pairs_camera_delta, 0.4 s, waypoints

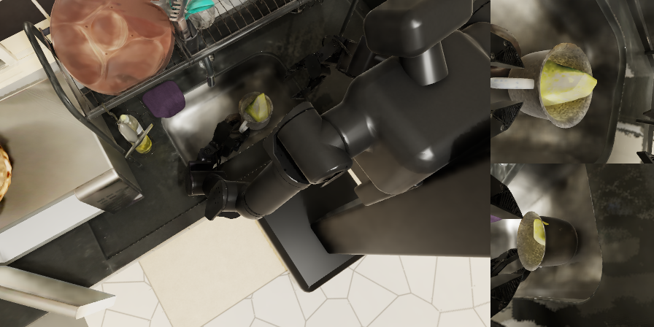R 160 -268 1241, -61 40 69, 34 91 -24, 68. L -12 -140 1331, 50 -52 69, 80 58 -14, 42. Camera 1216, 0 -25 -97

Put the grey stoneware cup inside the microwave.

R: position x=+0 y=+0 z=+0 grip=+1 | L: position x=+2 y=-3 z=+4 rotation rx=+0.0 ry=-0.1 rz=-0.1 grip=-1
